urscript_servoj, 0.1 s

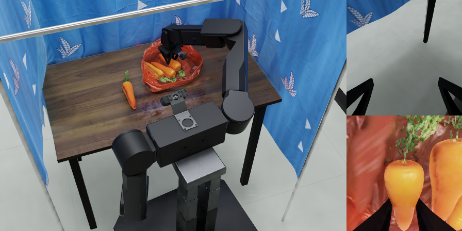R joints -105 30 118 -77 64 27 -72, 658 -205 31, 0 0 -100, -22 98 0, 35. L joints 1 -2 -28 94 -4 -18 -34, 494 -43 -226, 64 -55 -53, -71 -69 -13, 99. Torso joints 200. Base. Camera -720 461 1400, 59 -29 -76, -44 -90 0
servoj([-1.8301, 0.5229, 2.0540, -1.3358, 1.1102, 0.4699, -1.2555]) # right
rq_move(167) # right
servoj([0.0119, -0.0421, -0.4906, 1.6423, -0.0736, -0.3063, -0.5886]) # left
rq_move(3) # left
set_torso([0.200])
set_base([0.000, 0.000, 0.0000])

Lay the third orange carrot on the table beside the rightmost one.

servoj([-1.8386, 0.5229, 2.0531, -1.3374, 1.1102, 0.4699, -1.2908]) # right
rq_move(255) # right
set_base([0.000, 0.000, 0.0003])
